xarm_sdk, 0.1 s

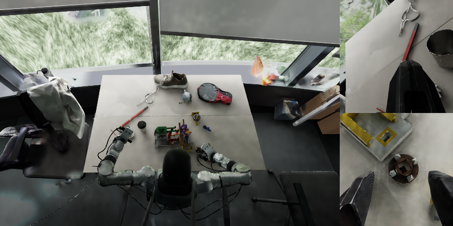R 221 -169 36, 45 54 -71, 78 -63 1, 58. L 300 299 158, 90 -12 -42, -34 -80 -49, 0. Camera -92 37 1154, 46 1 -89, 7 -100 2
right.set_servo_cartesian([220.9, -169.0, 35.8, 179.6, -44.8, 51.1])
right.set_gripper_position(603)
left.set_servo_cartesian([299.9, 299.1, 157.9, -130.2, -49.9, -65.0])
left.set_gripper_position(0)

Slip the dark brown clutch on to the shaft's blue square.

right.set_servo_cartesian([226.9, -167.0, 30.0, 179.1, -44.9, 50.5])
right.set_gripper_position(605)
left.set_servo_cartesian([299.9, 298.9, 157.8, -130.2, -50.0, -65.0])
